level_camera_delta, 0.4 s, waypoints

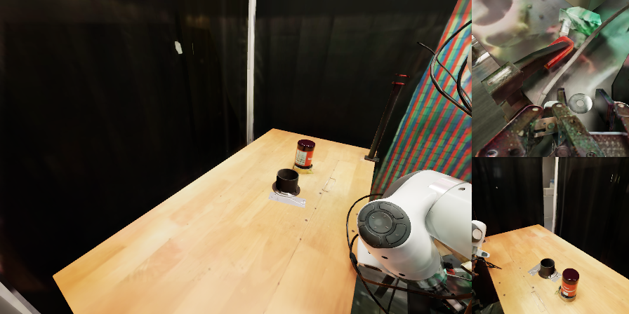R 447 475 242, 68 72 12, 19 -1 -98, 37. Camera 472, 0 49 87, 100 1 0

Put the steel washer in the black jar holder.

R500506500500500500496
